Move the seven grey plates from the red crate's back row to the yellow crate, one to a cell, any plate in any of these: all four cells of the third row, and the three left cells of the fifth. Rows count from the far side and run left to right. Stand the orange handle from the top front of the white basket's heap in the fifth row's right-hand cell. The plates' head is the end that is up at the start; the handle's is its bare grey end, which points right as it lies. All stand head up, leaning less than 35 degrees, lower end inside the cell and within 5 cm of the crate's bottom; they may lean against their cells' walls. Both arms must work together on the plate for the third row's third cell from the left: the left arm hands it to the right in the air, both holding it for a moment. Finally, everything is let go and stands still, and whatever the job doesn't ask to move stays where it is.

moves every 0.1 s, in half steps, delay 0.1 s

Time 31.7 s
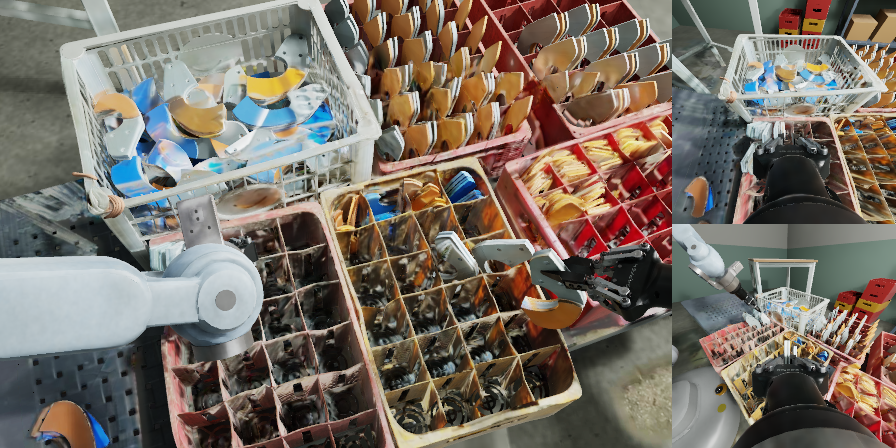C561 R569672330428557540547497588011e641628210 L461694351486583554597500525018e395591284

hold
R496518496 L489520507508494503500
R493534493 L477540516516488505500
R493552491 L479546508506494504500
R495556494 L489534509
R499560494 L494522520e513498511
R500560496 L496524518e517498513
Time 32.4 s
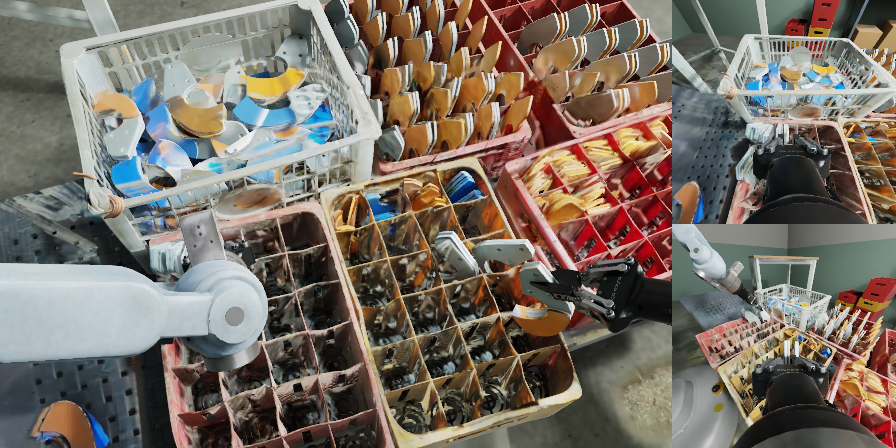C561 R568683329428557540547497588011e641627211 L458702355482579558596500529018e397594287

R500566496 L492520517
R502572496 L495518514
R502580496 L493514507
R502582496 L492508503
R502562496 L492504501500498502483
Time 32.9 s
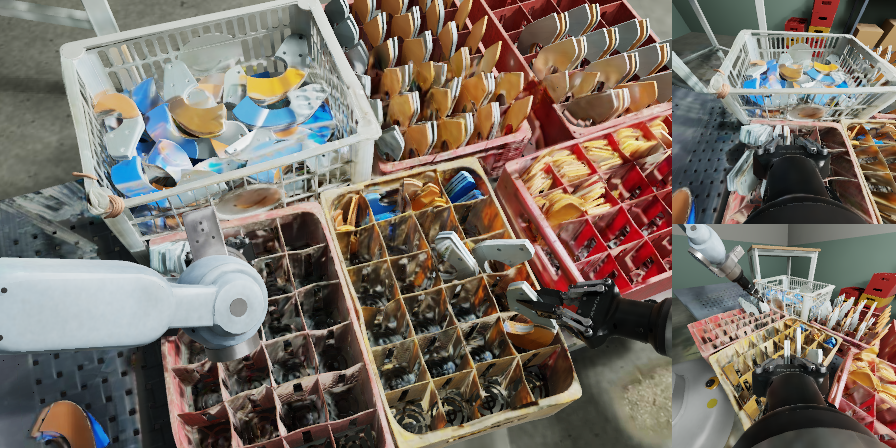C561 R568702329428557540546497588011e642623216 L456705358482579558596500529015e399595289

R502546496 L492502499500498502483
R500524500498500500520 L498502498500500500489
R500512498498500500520 L498502500500500500489
R500502500500500500516 L498502500500500500489
R502504498
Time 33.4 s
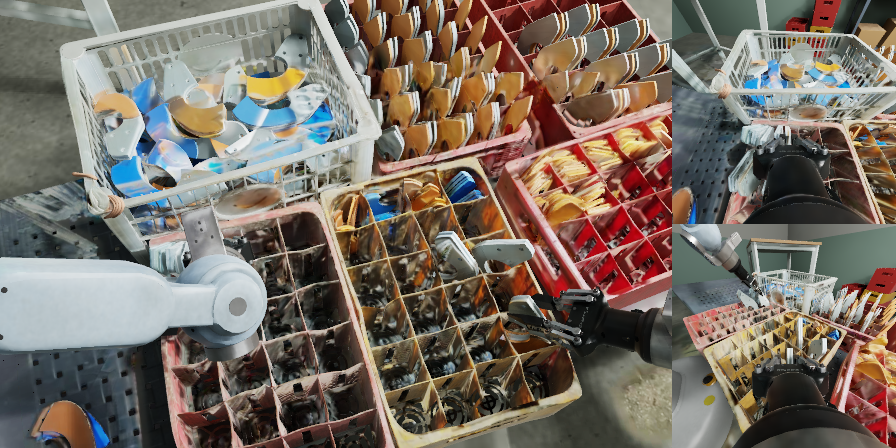C561 R568706329428557540547497588029e643620221 L456705358481579558596501530012e399595289

R502504498
hold
hold
hold
R519484488 L500466498
R540466477 L500432498
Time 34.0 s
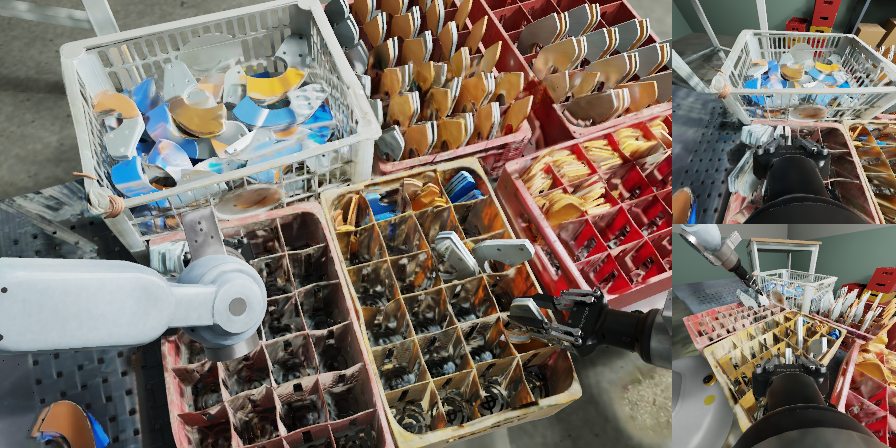C561 R569706327428558538546498589030e642622217 L455704358481579558595501530012e398592287

R561442471 L504390502
R571430464 L506370504
R579426463 L507360507
R582426461 L507360507
R573438466 L549394492504512498490
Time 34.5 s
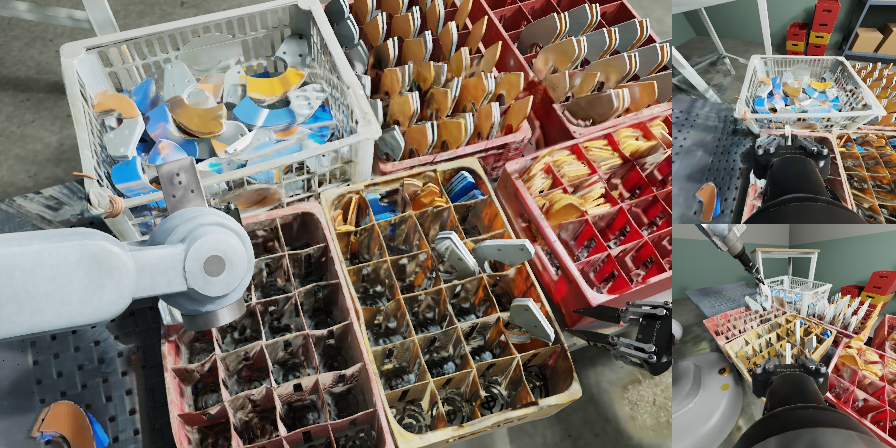C561 R589688316427557538546498589030e637630199 L457672357482580558596501529012e396581281

R562450473 L588430477504524498490e518478506
R542468483 L614474460502532500490e534492527
R527482492 L622494456502532500490
R512492495 L629506451500534500490
R506498499 L628504453500534498490
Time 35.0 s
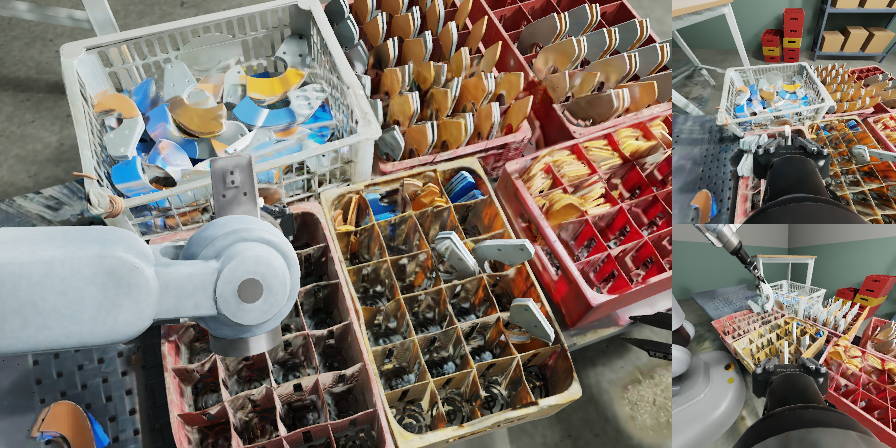C561 R596681313428557539546497589030e635631194 L483667349496579561600501505012e403577284

Re504480496 L626504453500532498490
Re504476496 L624504452500532500490
L627504451500532500490e569514544
L626504453500532498490e571522544
L626504455500532498490
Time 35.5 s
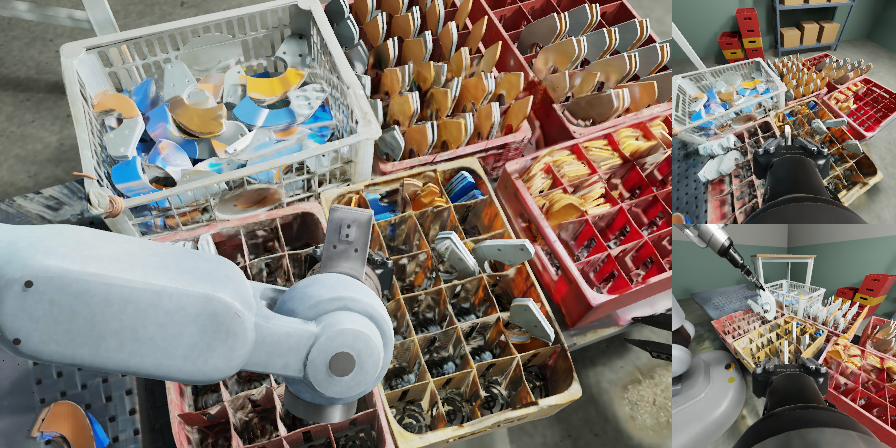C561 R596682313428557539546498589030e635629193 L517669336514579560597501476012e421577295

L624502454500532500490
L624502454500532498490
Re504480498 L626500457500532498490e574536532
Re504478498 L612502461500528500490e566544530
L602502462500524498490
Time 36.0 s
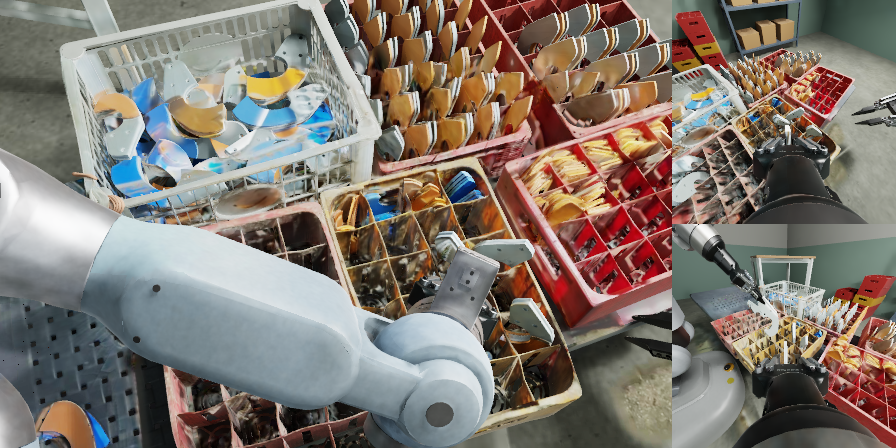C561 R596682313428557539546498589030e636627194 L548671324530579553587501450012e439582302

L566498478500516498490
L537496487500510498490
L525496494500506498490e509528509
L527498490500506498490e513532511
L519498492
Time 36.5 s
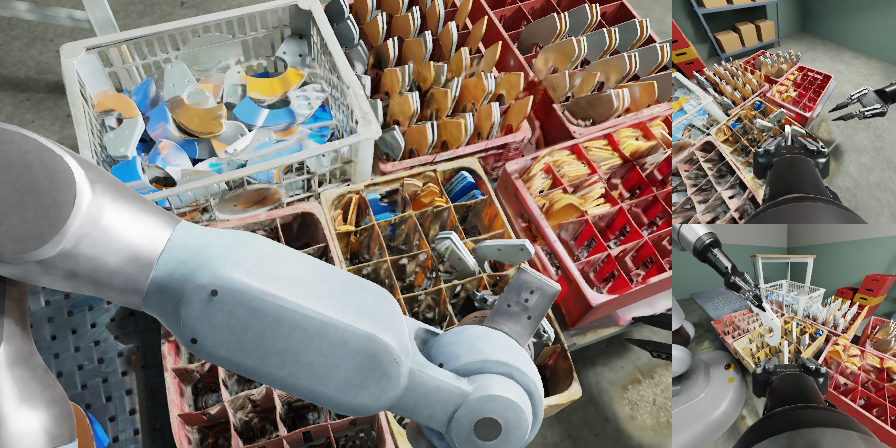C561 R596682313428557539547498588030e636626194 L560672320536579550581500442012e446586305

Re502488498 L508494497
Re502488498 L502494500
L502496500
L502496500
L502496500
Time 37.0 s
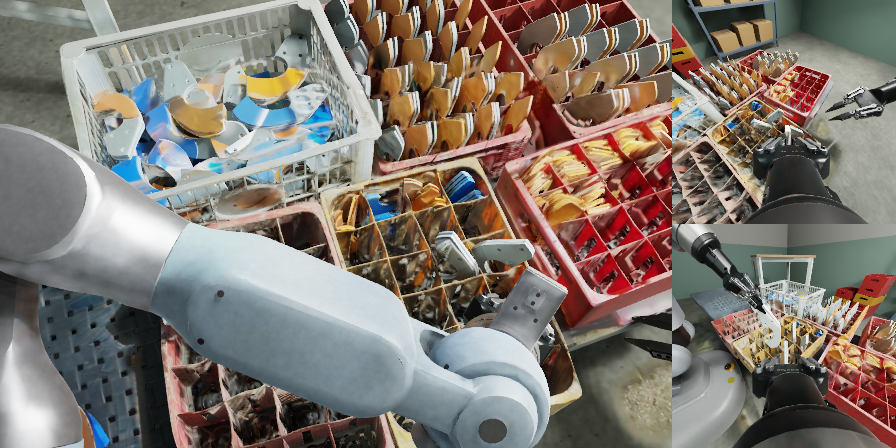C561 R596682313428557539547498588030e636625194 L561671320536579550581500441012e447589305

L502496500
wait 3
L498518502
L496536504
L494554499
L496556496
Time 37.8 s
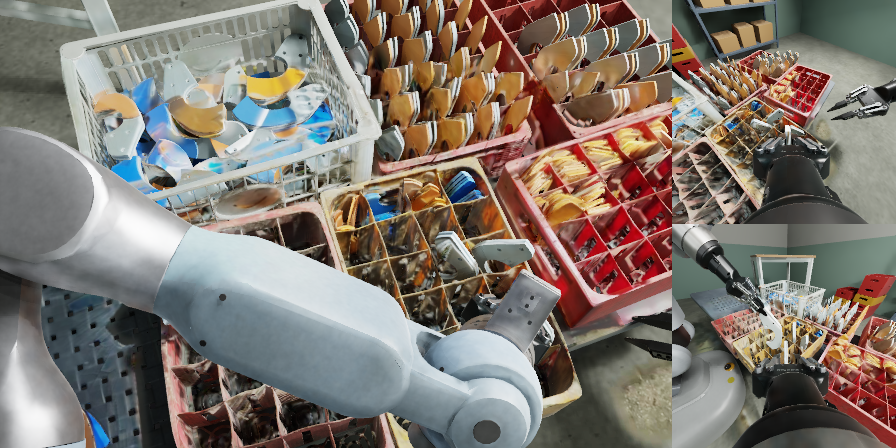C561 R596681313428557539547498588030e636625194 L560678321536578550581500441012e447593306

L499558494
L498558496e507558511
L498566498e501582512
L496576496
L496580496
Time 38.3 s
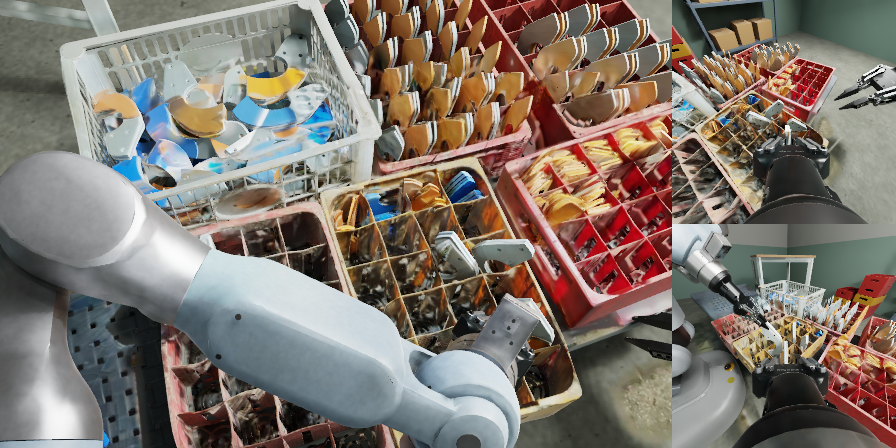C561 R596681313428557539547498588030e636625194 L560691321537578550581500441012e448605308

L500578496e502588502
L499564494e500574500
L496550496
L496526500500500502515
L498512498500500502515
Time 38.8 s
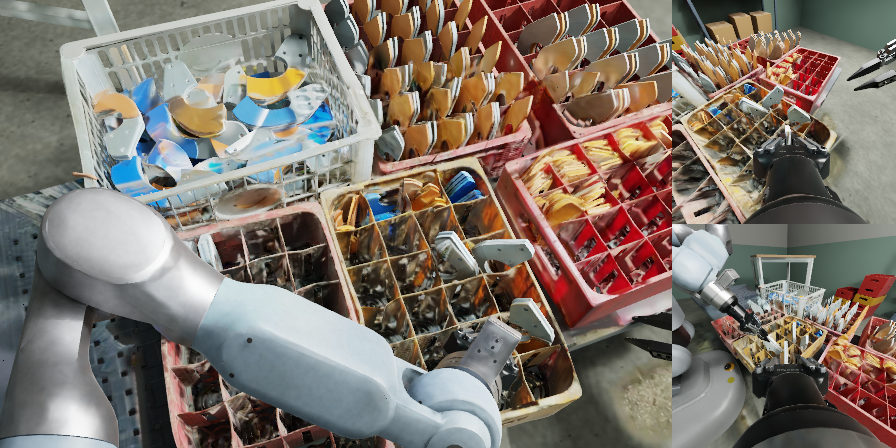C561 R596681313428557539547498588030e636625194 L560705321536579550581500441013e448618308

L502504498500500500513
hold
hold
hold
hold
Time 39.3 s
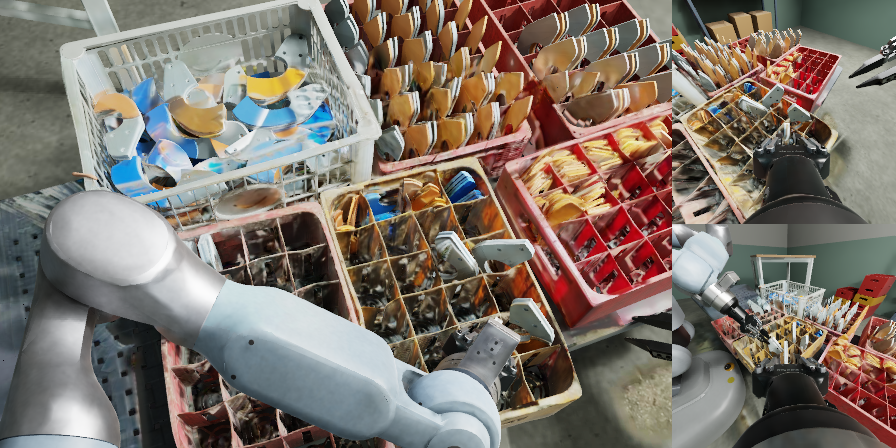C561 R596681313428557539547498588030e636625194 L560705321536579550581501441026e447617308

L500464500
L500426500
L471406514502492498491
L438414523500484500491
L405450530498478500494
L388476537500472498500
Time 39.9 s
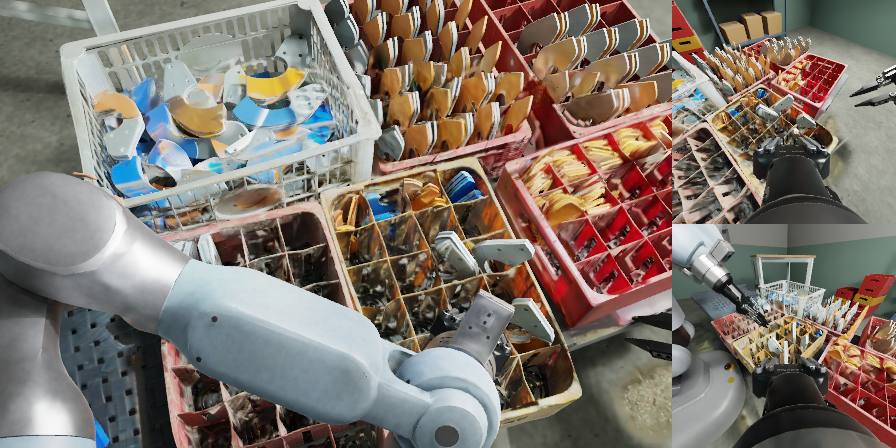C561 R596681313428557539547498588030e636625194 L548688325530579553587500450018e438609307

L377494536498470502500e419454479
L379496534498472502500e422440473
L376490542500470502500
L375496535498470502500
L377496536498470500500e421454457
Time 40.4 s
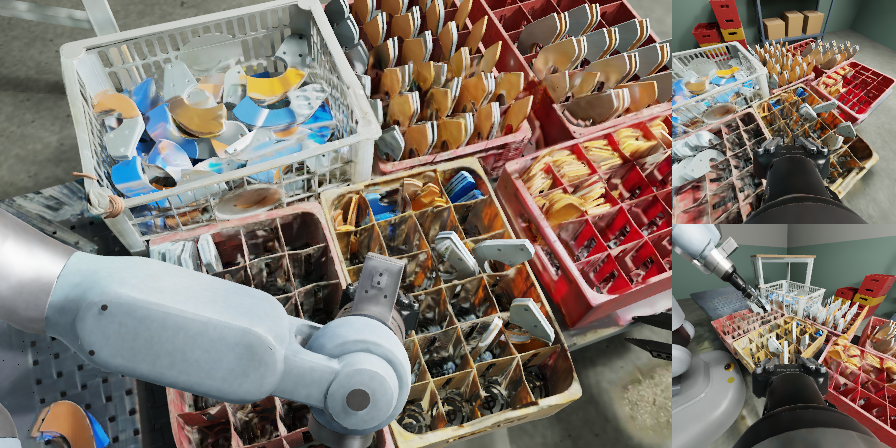C561 R596681313428557539547498588030e636625194 L515686336514580558597500477018e417601300

L375496535496470500500e428446452
L374490541498470502500
L374494539498470502500
L375504532498470502500
L371510527498470502500e440482447
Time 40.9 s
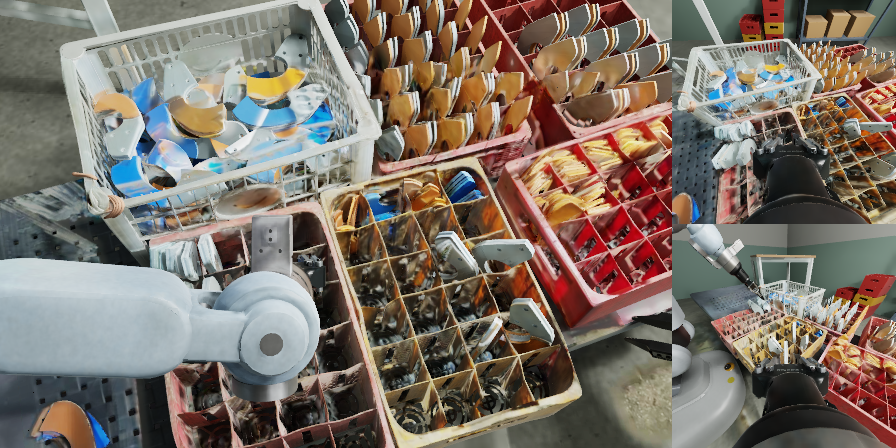C561 R596681313428557539547498588030e636625194 L481686345498582557600499504018e398595288

L376524518498472502500e446484447
L380530514498474502500
L409532502498480500500
L434526498498486500500
L468516495498494500500e489494487
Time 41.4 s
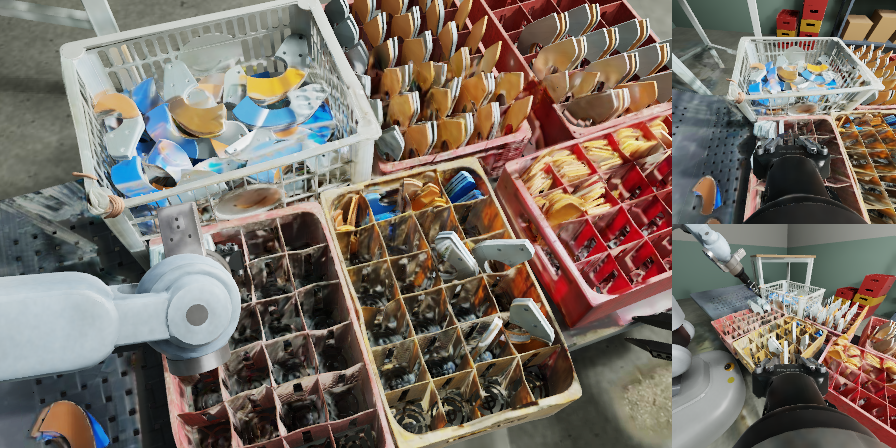C561 R596681313428557539547498588030e636625194 L454693347487583554597500524018e387594277

L490504499e500490498
hold
hold
hold
L495520512
L492540525502498498500
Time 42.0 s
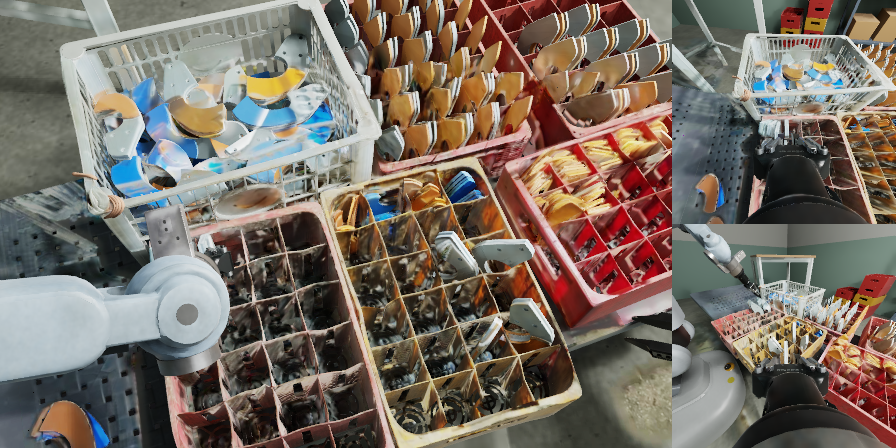C561 R596681313428557539547498588030e636625194 L453695349487583554597499524018e386595277

L488550527
L490546525
L492534521
L492528517
L495518510
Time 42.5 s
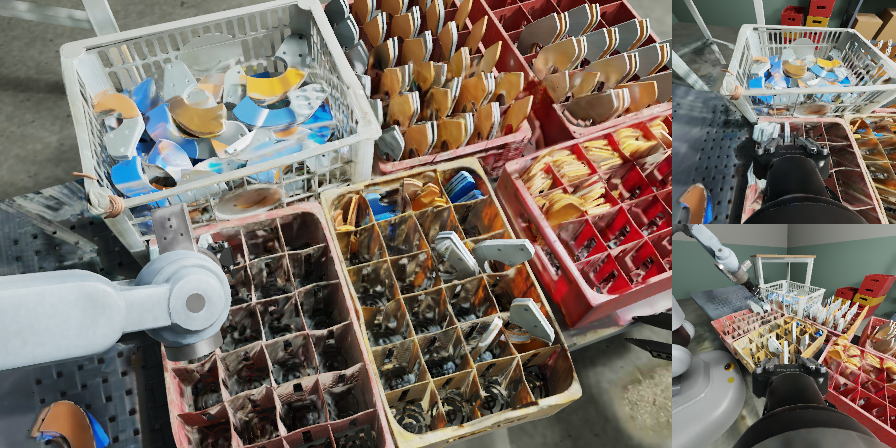C561 R596681313428557539547498588030e636625194 L452704355487583554597499525018e388599279

L496510504
L500504502500502500482
L500502500500502500482
L500500498500500500490
L500500498500500500490
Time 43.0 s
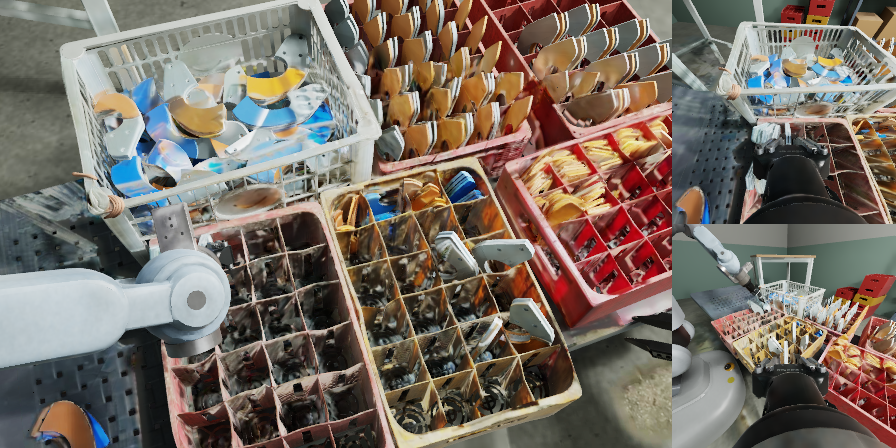C561 R596681313428557539547498588030e636625194 L451704355487583554597499525012e387597278

L500500500500500500490
L500500500
L500466500
L498432500
L502390502
L502370504
L505360506
L503360506
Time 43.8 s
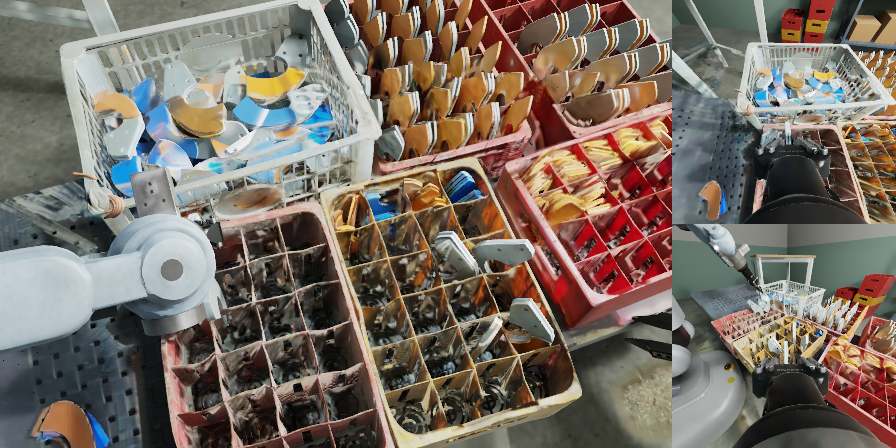C561 R596681313428557539547498588030e636625194 L451680354487584553597500525012e386590274

L545400488504512500490
L589440469504522500490
L615482448500528500490
L619496448502530500490
L621506446500532500490
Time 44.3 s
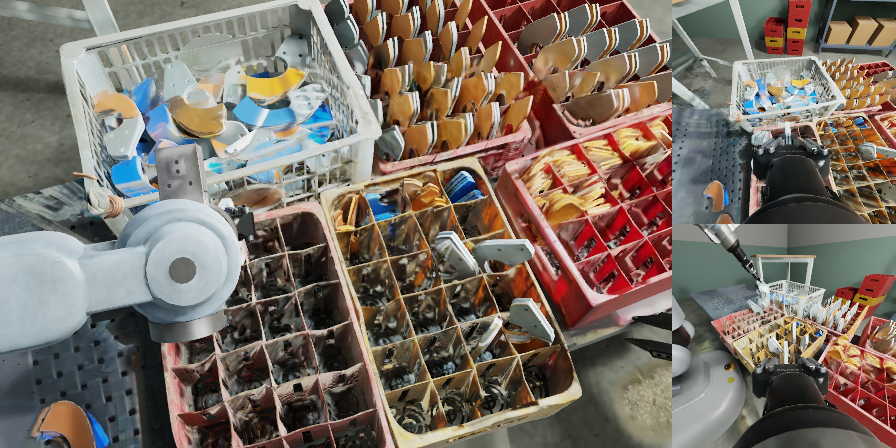C561 R596681313428557539547498588030e636625194 L472667346496583556600500507012e392581276

L621508444500530500490
L619506446500530500490
L621506444500530500490
L621506446500530500490
L621506444500530500490
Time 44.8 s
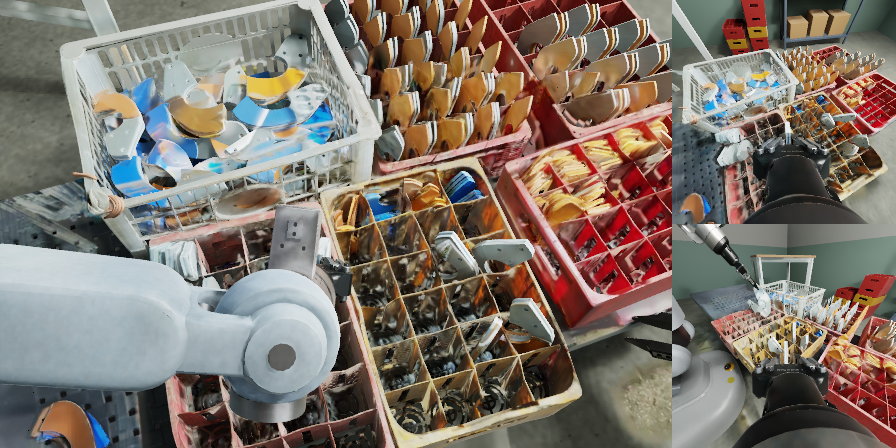C561 R596681313428557539547498588030e636625194 L505669332511583555598500480012e409578289

L619506446500528500490
L621506448500530500490e588516546
L613504451500528500490e581526541
L604504455498524498490
L573502470500516498490
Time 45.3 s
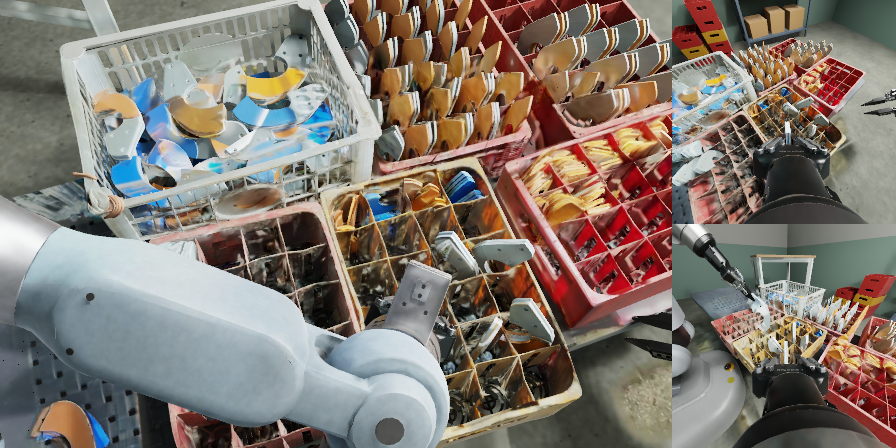C561 R596681313428557539547498588030e636625194 L536671317525583550589500454012e430581300

L543500486500510500490
L529498490e519520512
L525498492500504498490e515524511
L517500493
L506498499
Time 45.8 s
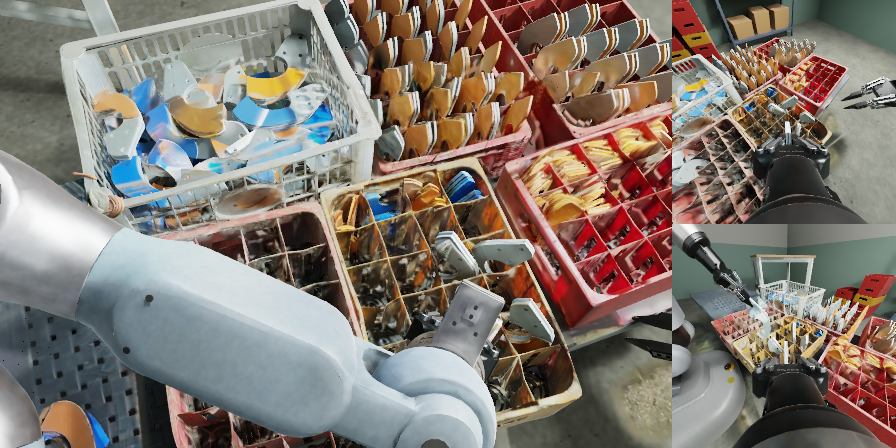C561 R596681313428557539547498588030e636625194 L542672314527583548587500450012e437583303

L504496500
L504496500
L504496500
L502498500
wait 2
L500518500
L500536498
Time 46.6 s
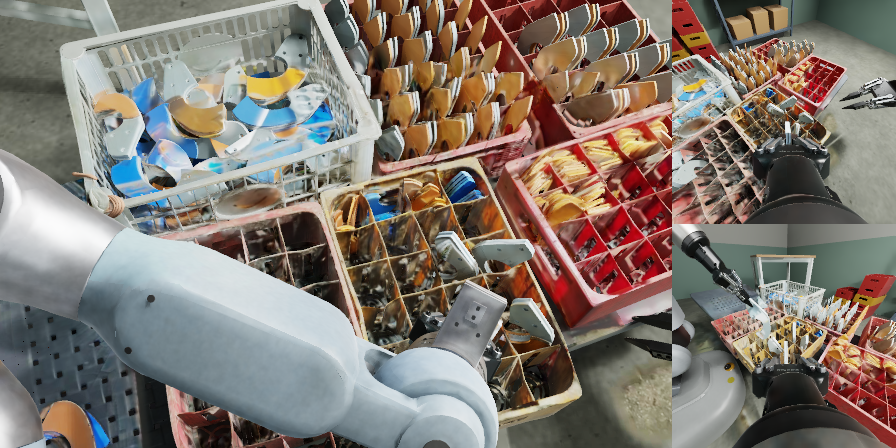C561 R596681313428557539547498588030e636625194 L543672315528583549587500450012e438584303

L496554496
L496556496
L496558496
L498558496e509544513
L496566498e509552513
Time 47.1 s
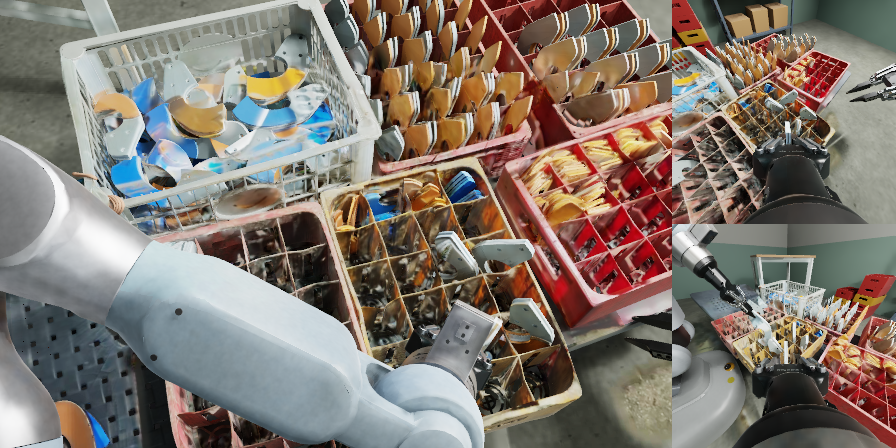C561 R596681313428557539547498588030e636625194 L543685315528582549587500450012e441591305

L496574496
L496578496
L496578498
L494562497
L496546498e500550504
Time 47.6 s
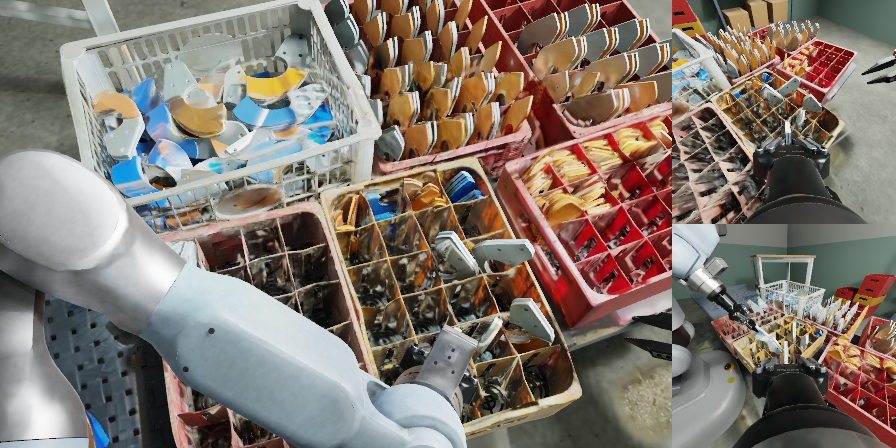C561 R596681313428557539547498588030e636625194 L543703314528583549587500450012e444602308

L498524500500500502516e492544503
L496514498498500502516
L502502500500500498513
hold
L496502498
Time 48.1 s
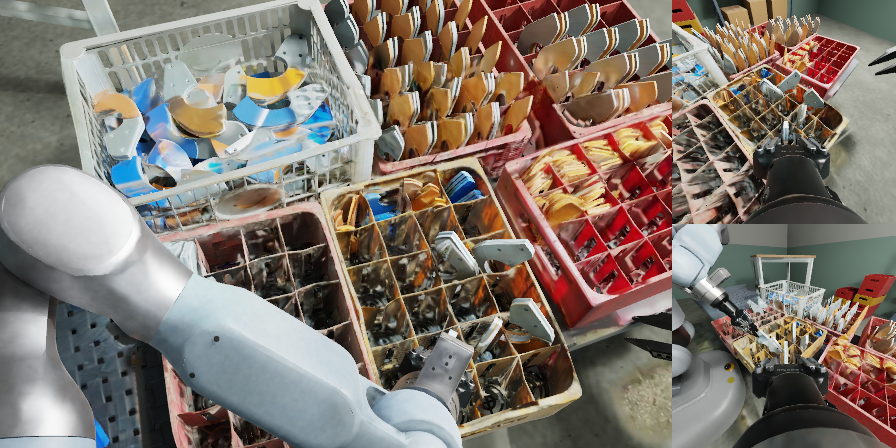C561 R596681313428557539547498588030e636625194 L543705314528583549587500450026e443607308

L496502498
hold
hold
L500462500
L500422500
L472406518502492498491
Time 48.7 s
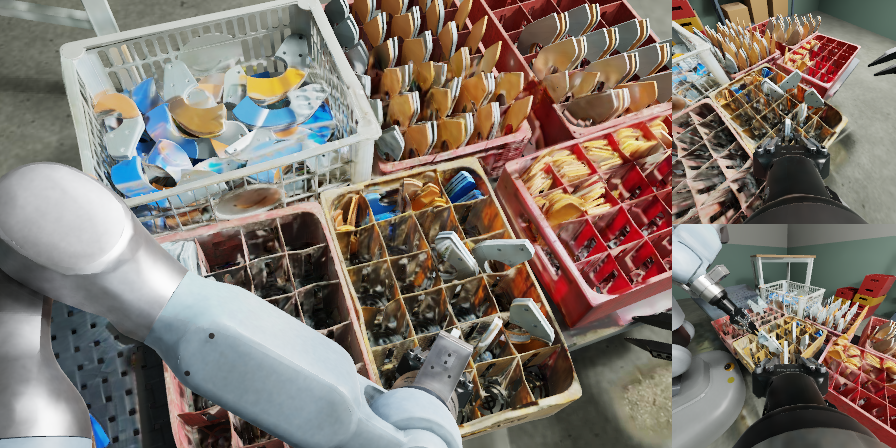C561 R596681313428557539547498588030e636625194 L542699314527583548587500450026e439604307

L435416529502484498491
L402448540502476500494
L388476543502472500500e412458468
L378492544500470500500e411458460
L376492546500472500500
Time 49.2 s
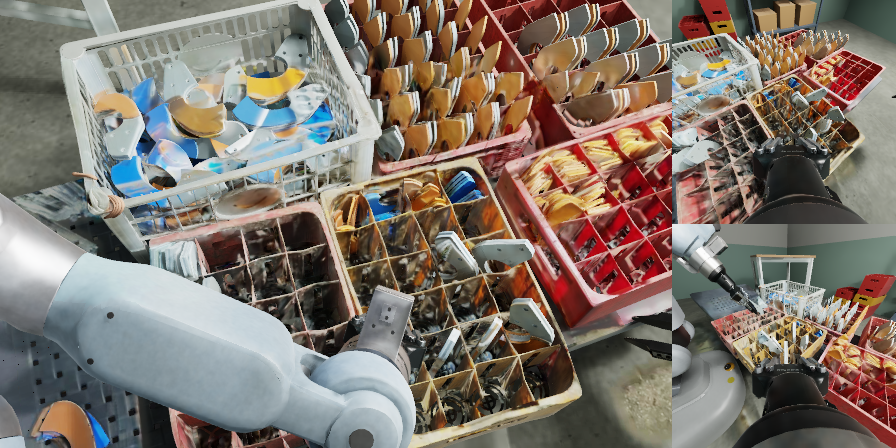C561 R596681313428557539547498588030e636625194 L517687324516583553596500471018e421594300

L374494545500470500500
L376496544500470502500
L376494544500470502500e423474441
L376494544500470500500e427472438
L372498543502470500500
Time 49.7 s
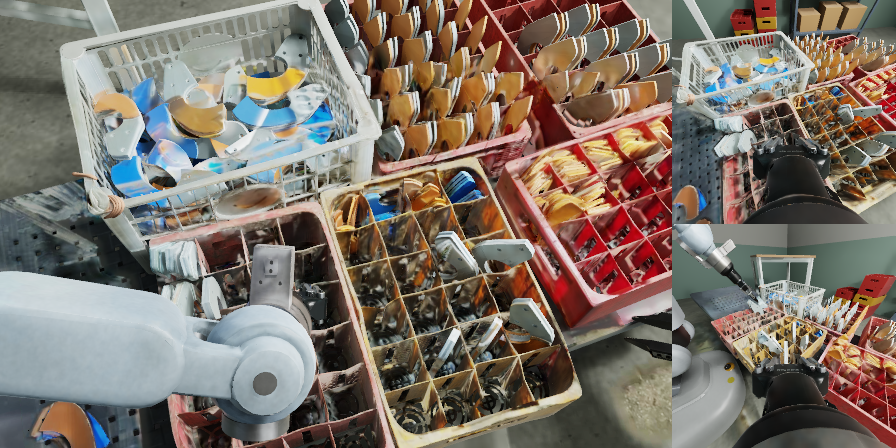C561 R596681313428557539547498588030e636625194 L483686336501583555600500498018e398591286

L370506537500470500500
L375520526500472500500
L380530516500476502500
L407534504498482502500
L434528500500488500500
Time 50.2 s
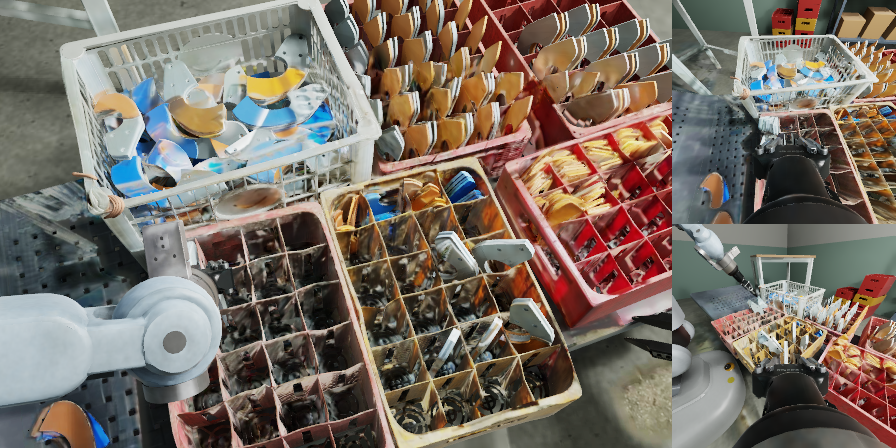C561 R596681313428557539547498588030e636625194 L450692342488583554598500521018e383592271

L468514499e489496483
L488506497e500488496
hold
hold
hold
